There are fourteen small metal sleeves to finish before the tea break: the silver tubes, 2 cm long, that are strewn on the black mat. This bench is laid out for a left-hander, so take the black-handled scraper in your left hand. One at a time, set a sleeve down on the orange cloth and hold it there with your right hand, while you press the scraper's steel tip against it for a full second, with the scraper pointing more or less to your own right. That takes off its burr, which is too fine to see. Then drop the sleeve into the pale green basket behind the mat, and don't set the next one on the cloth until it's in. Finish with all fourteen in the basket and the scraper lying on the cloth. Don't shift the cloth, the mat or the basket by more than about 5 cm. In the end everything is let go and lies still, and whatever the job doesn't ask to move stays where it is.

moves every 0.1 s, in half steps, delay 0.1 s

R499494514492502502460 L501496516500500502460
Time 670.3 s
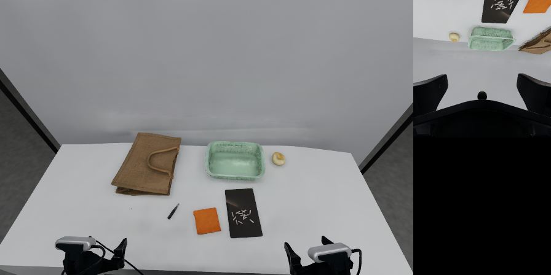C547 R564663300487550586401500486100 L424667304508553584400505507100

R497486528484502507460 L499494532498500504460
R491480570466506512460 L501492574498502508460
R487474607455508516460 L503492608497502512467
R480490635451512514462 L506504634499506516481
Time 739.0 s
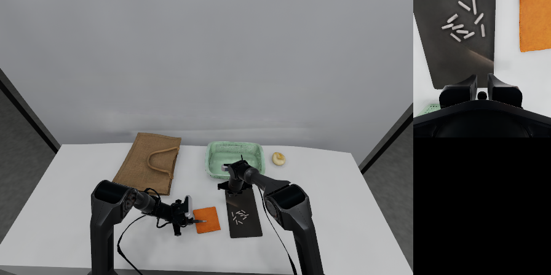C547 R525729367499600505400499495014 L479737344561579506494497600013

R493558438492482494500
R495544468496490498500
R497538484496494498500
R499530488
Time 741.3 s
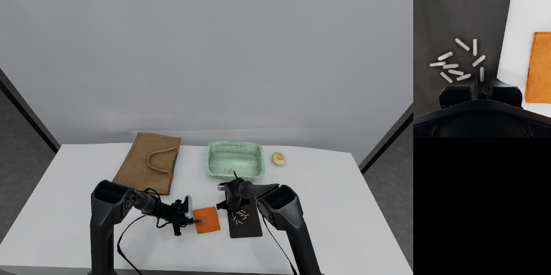C547 R524745356502600499401501484014 L479737344561579506494497600013

R500500504
R500500504
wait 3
R498500502502502500486
R500500502502500500486
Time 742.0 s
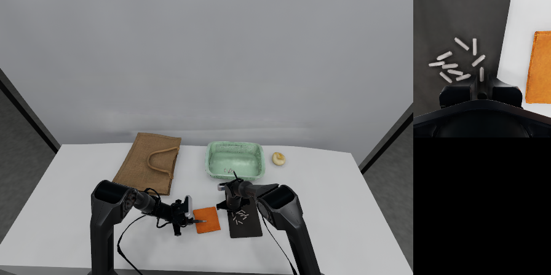C547 R524745356501600499401501484009 L479737344561579506494497600013

hold
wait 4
R500484498500502500498
R498470498500504500498
R478460491500532500498
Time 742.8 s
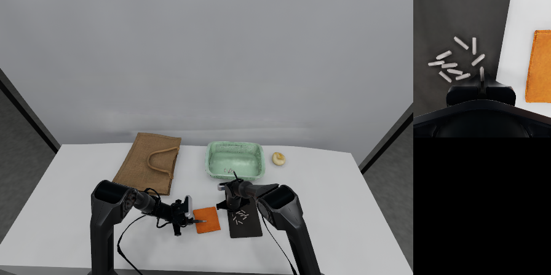C547 R524745357501600500401501484004 L479737344561579506494497600013

R455452488502560500498
R433462479504592500498
R421472480506612500498
R413484478506616500498
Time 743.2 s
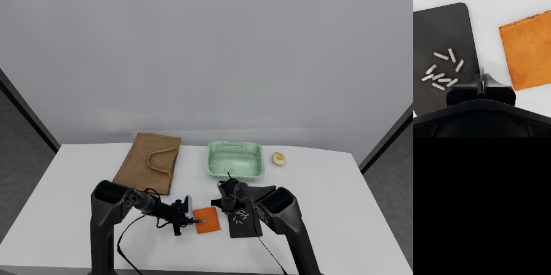C547 R516740354501600501402501520004 L479737344561579506494497600013

R411496476506612500498
R431512477502572498498
R451522482500536498498
R471522489498510496498
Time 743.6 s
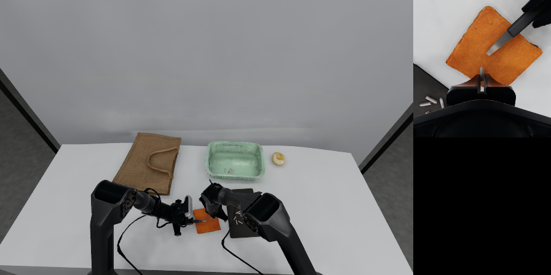C547 R502740350502600503426499567004 L479737344561579506494497600013

R482516495
R490506498
hold
hold
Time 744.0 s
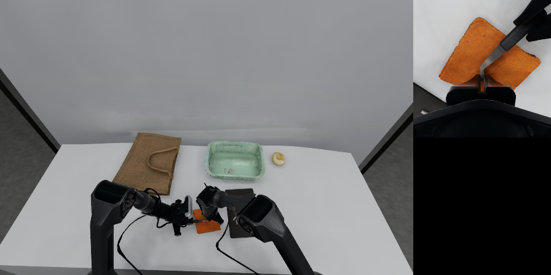C547 R499744349503600503428500569004 L479737344561579506494497600013

R502496500
R502496500
hold
hold
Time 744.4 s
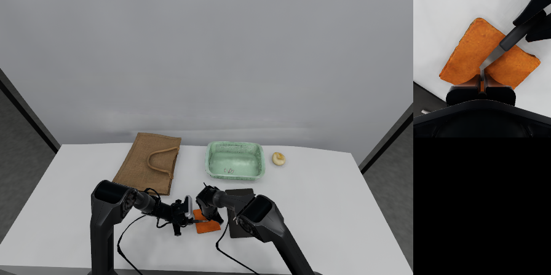C547 R499743349503600503428501569004 L479737344561579506494497600013

hold
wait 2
R500504500 L502502500
R500508500 L506504502
R500508500 L506510504
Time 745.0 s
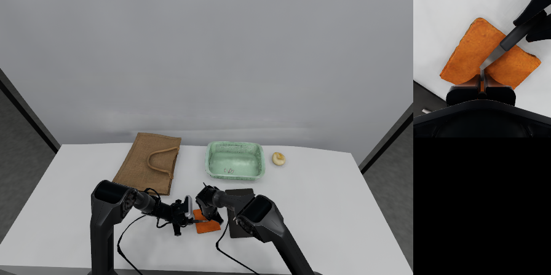C547 R499743349504600502428501569004 L479737344561579506494497600013

R498506502 L508516506498502500490
R498504504 L508518504
R496502504 L508516502
R496500504 L506512496
